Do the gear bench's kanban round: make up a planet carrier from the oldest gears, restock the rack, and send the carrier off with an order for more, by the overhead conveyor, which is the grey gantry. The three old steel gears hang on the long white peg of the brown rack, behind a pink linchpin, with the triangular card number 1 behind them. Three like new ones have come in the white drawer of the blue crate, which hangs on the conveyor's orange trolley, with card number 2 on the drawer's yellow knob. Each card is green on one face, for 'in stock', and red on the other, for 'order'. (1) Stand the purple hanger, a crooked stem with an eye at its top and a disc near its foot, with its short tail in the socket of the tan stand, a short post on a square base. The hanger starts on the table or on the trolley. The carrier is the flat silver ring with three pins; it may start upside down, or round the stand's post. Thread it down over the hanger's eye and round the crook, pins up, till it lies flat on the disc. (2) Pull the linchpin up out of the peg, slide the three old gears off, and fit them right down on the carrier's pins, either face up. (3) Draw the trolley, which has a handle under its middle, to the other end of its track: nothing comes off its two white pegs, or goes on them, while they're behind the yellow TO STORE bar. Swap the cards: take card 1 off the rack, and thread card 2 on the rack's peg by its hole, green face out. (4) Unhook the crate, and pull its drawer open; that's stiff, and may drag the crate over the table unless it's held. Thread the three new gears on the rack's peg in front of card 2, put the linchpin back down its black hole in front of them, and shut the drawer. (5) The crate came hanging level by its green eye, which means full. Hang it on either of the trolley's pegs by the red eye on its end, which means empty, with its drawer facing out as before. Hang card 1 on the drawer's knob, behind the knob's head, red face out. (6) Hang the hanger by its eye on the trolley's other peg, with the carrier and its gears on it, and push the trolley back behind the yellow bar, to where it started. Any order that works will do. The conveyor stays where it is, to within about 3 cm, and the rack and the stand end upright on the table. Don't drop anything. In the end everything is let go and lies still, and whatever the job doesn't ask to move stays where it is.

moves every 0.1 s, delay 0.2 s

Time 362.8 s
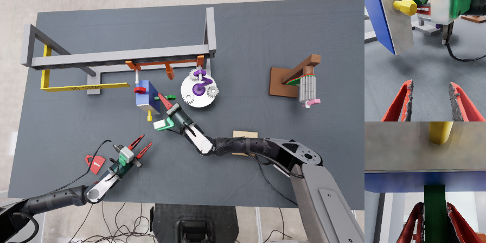C581 R472644295434502575499400502018 L456661256563524574575502434036

R496499498
R496499498
R497498498
R496498498
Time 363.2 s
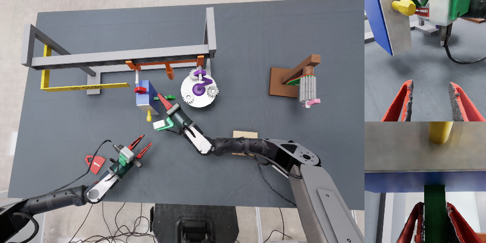C581 R471644295434501575500400501018 L456661256563524574575502434036

R497498499
R498499499
hold
hold
hold
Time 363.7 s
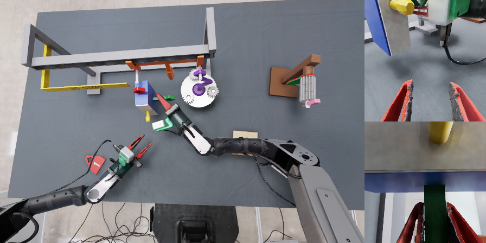C581 R471644295434500575501400501018 L456661256563524574575502434036

R501496498
R503490493501500501490
R504488492
R506494498
R506500502
R505501504
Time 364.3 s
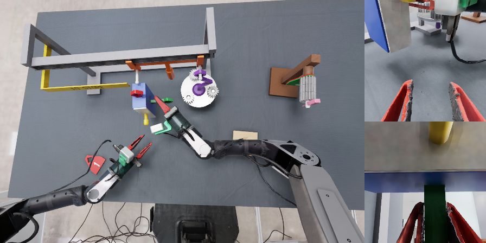C581 R470640291432499574503400501018 L456661256563524574575502434036

R504500503
R503500502
R503500502
R502500502
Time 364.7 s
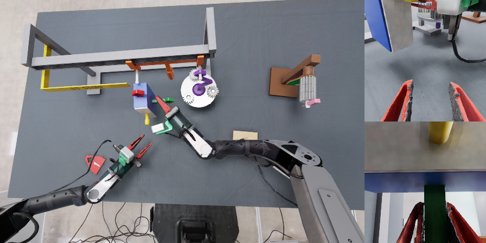C581 R471641292433499574502400501018 L456661256563524574575502434036

R501499502
hold
hold
hold
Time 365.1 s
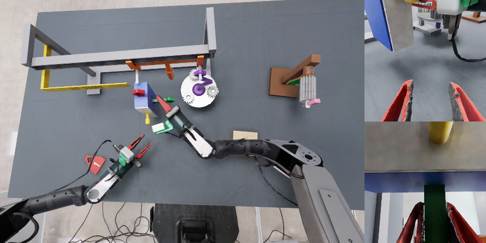C581 R471641292433499574502400501018 L456661256563524574575502434036

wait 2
R500500502
R500500503
R500500503
R500500503
R500500503
R500500504
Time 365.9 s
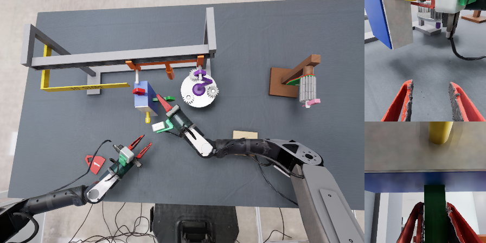C581 R471640293434499575502400500018 L456661256563524574575502434036

R500500504
R499500504
R499500503
R498500503
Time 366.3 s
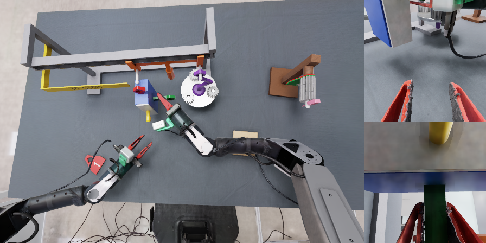C581 R472640294434499575501400500018 L456661256563524574575502434036

R498500502
R498500503
R497499502
R497499502
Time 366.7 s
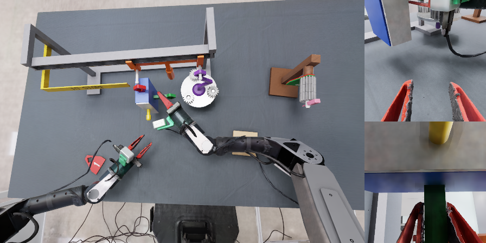C581 R472640295434499575501400500018 L456661256563524574575502434036

R497499502
R497499502
R497499502
R497499501
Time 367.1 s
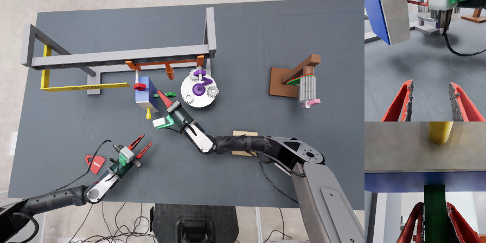C581 R472640296434499575501400500018 L456661256563524574575502434036

R496500500
R497500499
R497500499
R497500499
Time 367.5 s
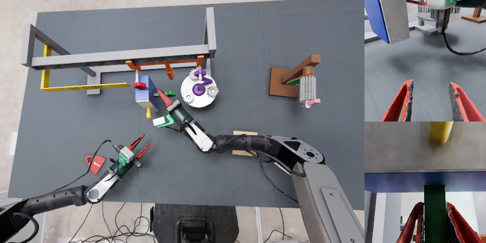C581 R472640297434499575501400500018 L456661256563524574575502434036

R498500499
hold
hold
hold
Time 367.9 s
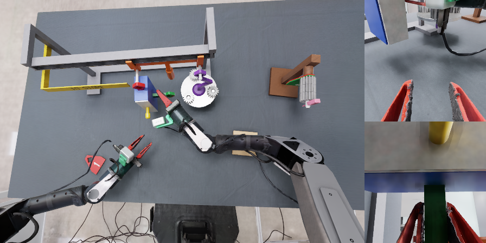C581 R471640297434499575502400500018 L456661256563524574575502434036

R500502502
R500506506500501500490
R500507508
R500504504
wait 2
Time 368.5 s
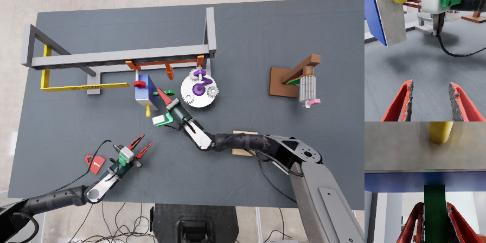C581 R471642299434499575502400500018 L456661256563524574575502434036

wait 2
R498503499
R495506496499500500490
R493507495
R495504496
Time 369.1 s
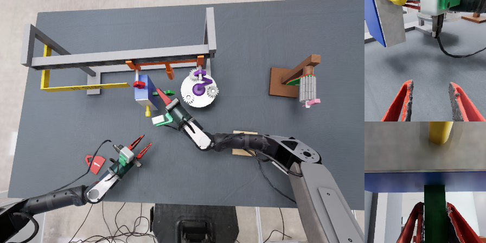C581 R470642298434499575502400500018 L456661256563524574575502434036

R497501498
hold
hold
hold
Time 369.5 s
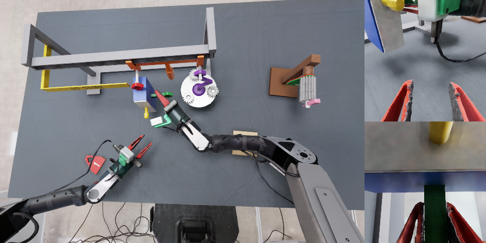C581 R469643298434500575502400501018 L456661256563524574575502434036

R500500501
hold
R500500502
R500500503
R500500504
R499499504
R499497504
R499497504
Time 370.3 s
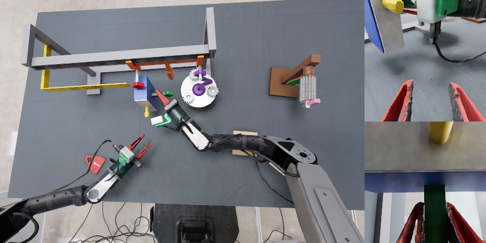C581 R469644299434500575502400502018 L456661256563524574575502434036

R500498504
R500498504
R500498504
R500498504
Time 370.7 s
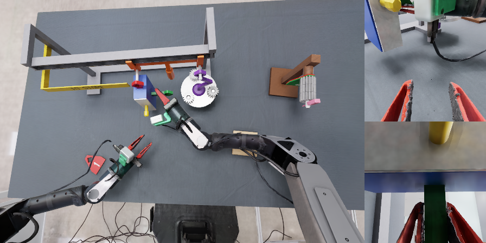C581 R469644299434500575502400501018 L456661256563524574575502434036

R500498504
R500498505
R500498505
R500498504
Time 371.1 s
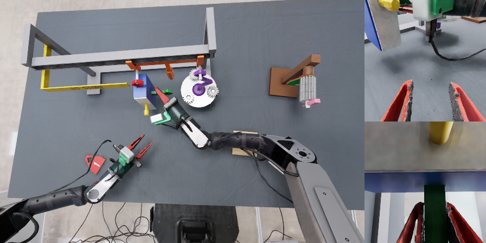C581 R469644300434500575502400501018 L456661256563524574575502434036

R500499504
R500499504
R500498504
R500498502
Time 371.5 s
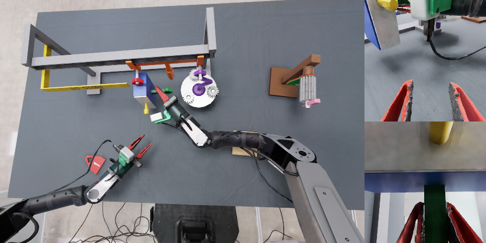C581 R469644301434500575502400502018 L456661256563524574575502434036

R500498502
R500498501
R500498501
hold
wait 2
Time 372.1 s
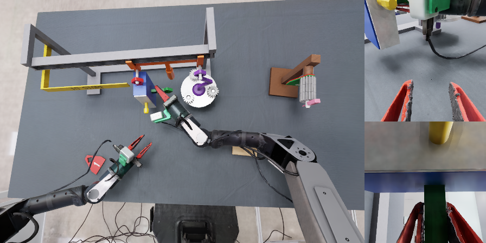C581 R469643302434500575502400501018 L456661256563524574575502434036

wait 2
R500502503
R500507507
R500508508
R499505504
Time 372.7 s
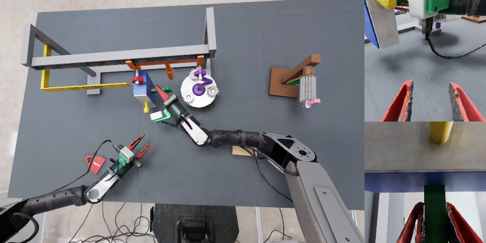C581 R469644303434500575502400501018 L456661256563524574575502434036

R500504502
R500503500
R500503500
R500503500
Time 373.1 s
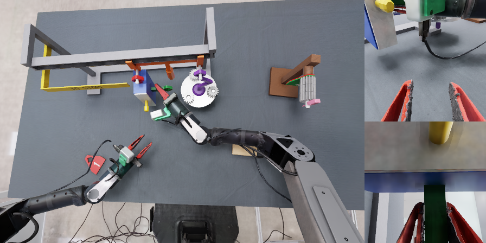C581 R469645304434499575502400501018 L456661256563524574575502434036

R500503500
R500503500
R500503499
R500503499
R500502499
R500502499
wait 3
R500500500500499499529 L500500500500500500540
R500501500500499499529 L500500500500500500540
R501500501500500500521 L500500500500501500540
L500500500500500500529
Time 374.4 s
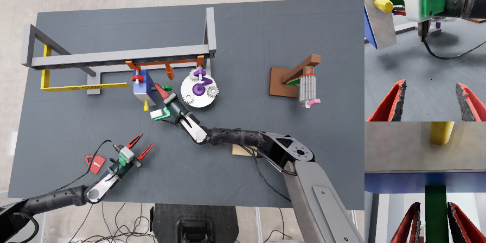C581 R468645304433500575502400501041 L456661256563524574575502434069

L500499500500500500517
L501500500500500500506
hold
hold
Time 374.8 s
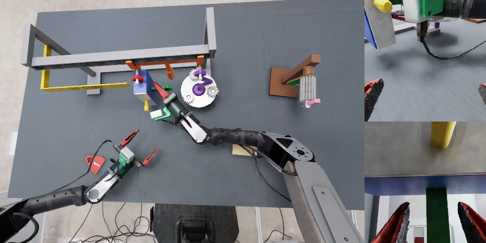C581 R468645304433500575502400501045 L456661256564524573575502434098

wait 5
L494502498499500502500
L480506495496499506500
L463511489492499511500
L445512483489498516500
L435509479488498517500
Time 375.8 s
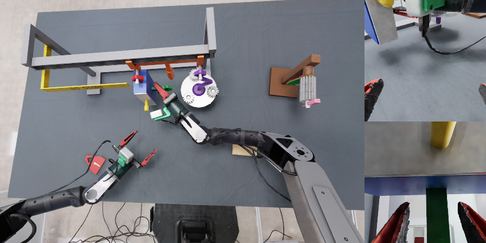C581 R468645304433500575502400501045 L451664254562532572575504434098

L434503475488498516500
L439499475490497515500
L452495478492497511500
L470496485494498507500
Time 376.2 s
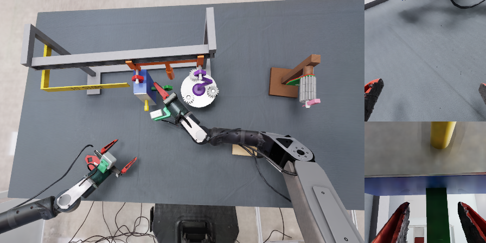C581 R468645304433500575502400501045 L428666245551556566575510434098

L486497493497499503500
L496498499
hold
hold
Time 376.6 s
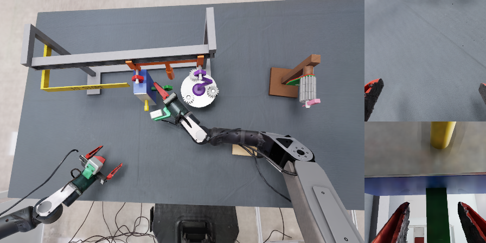C581 R468645304433500575502400501045 L419666241545563564575512435098

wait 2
L496501498499500500500
L485505494495498502500
L470509489491495504500
L456509485488493506500
L448508482486491507500
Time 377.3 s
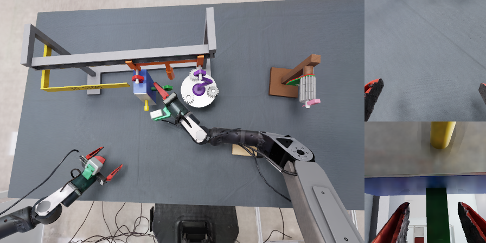C581 R468645304433500575502400501045 L417667239544567560576507436098

L447503481487490505500
L452499483490490504500
L460497486492492504500
L475497491495495502500
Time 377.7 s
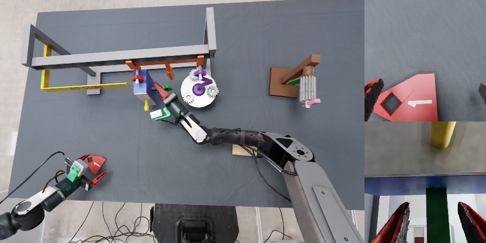C581 R468645304433500575502400501045 L399670231533579551583501445098

L487497497498497501500
L495499499
L498500500
hold
